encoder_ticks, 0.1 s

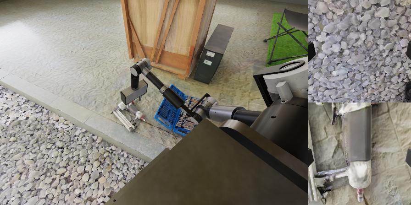R joints 132 -76 -102 -72 18 100 9, 651 -355 107, 20 0 -98, -3 -100 0, 82. L joints -112 -87 103 -111 -10 132 -17, 531 415 212, -1 0 -100, -1 -100 0, 82. Torso joints 0. Base. Head -42 50. Camera 126 -53 822, 48 -43 -77, -67 -74 0
3545,1185,884,1226,2258,3182,2146,82,779,1056,3223,784,1936,3549,1853,82,0,0,0,2048,1573,2617

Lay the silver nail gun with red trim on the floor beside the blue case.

3545,1184,883,1233,2258,3174,2146,82,779,1056,3223,784,1936,3549,1853,82,0,0,0,2048,1574,2617
